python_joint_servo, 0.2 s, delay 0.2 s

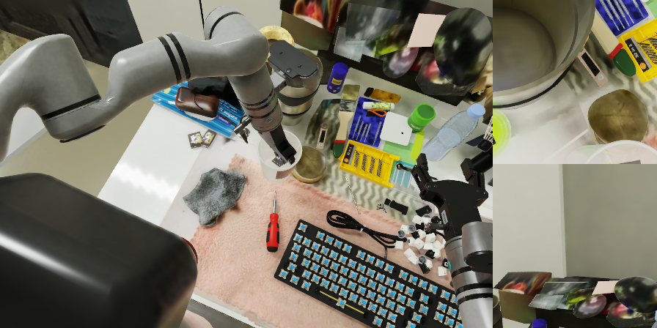R joints -9 121 -56 -103 -102 -60 117, 422 -319 228, 92 27 -27, 28 -96 -1, 64. L joints -87 -119 95 25 128 74 -187, 406 -65 89, 6 -27 -96, -49 -85 21, 15. Camera 89 -128 753, 37 17 -91, 40 -92 -1
right.servo_j([-0.163, 2.120, -0.975, -1.802, -1.779, -1.056, 2.043])
right.gripper.move(0.064)
left.servo_j([-1.515, -2.077, 1.653, 0.440, 2.228, 1.296, -3.271])
left.gripper.move(0.015)

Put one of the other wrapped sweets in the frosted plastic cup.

left.servo_j([-1.515, -2.057, 1.748, 0.443, 2.136, 1.277, -3.282])
left.gripper.move(0.029)
